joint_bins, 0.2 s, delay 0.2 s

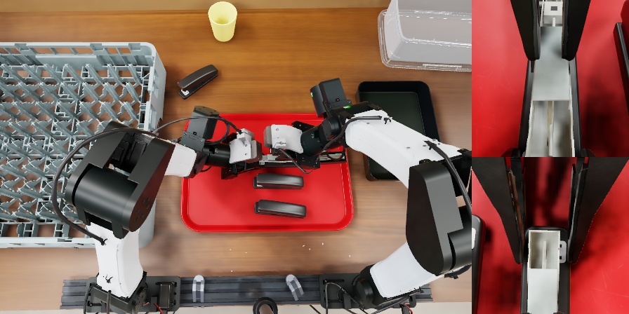R joints 13 105 59 -35 -33 -75, 300 -80 54, -2 56 -83, 100 1 -2, 11. L joints -22 122 48 19 55 51, 300 -31 16, -1 -89 -46, -100 1 1, 29. Camera 64 30 785, 31 0 -95, -2 -100 0

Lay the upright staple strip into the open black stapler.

128 129 127 130 128 128 12 128 128 128 128 128 128 0
